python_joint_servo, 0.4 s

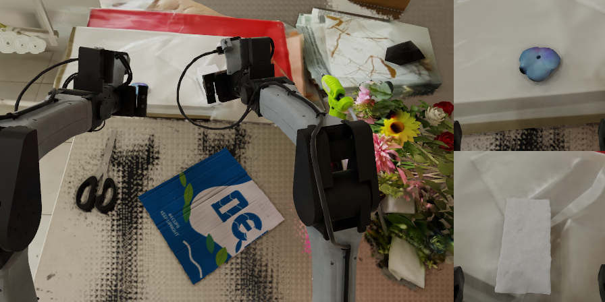R joints 13 133 103 -10 -9 -6, 606 -62 98, 71 33 -63, 41 -91 -2, 98. L joints -6 118 80 -6 -1 -2, 545 180 89, 72 -5 -70, -6 -100 0, 98. Camera 10 -3 714, 53 -9 -84, -1 -100 9
right.servo_j([0.231, 2.320, 1.803, -0.172, -0.160, -0.107])
right.gripper.move(0.098)
left.servo_j([-0.101, 2.058, 1.393, -0.109, -0.024, -0.027])
left.gripper.move(0.098)

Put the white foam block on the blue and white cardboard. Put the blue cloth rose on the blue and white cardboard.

right.servo_j([0.259, 2.328, 1.858, -0.224, -0.095, -0.067])
left.servo_j([-0.106, 2.141, 1.526, -0.099, -0.002, 0.000])
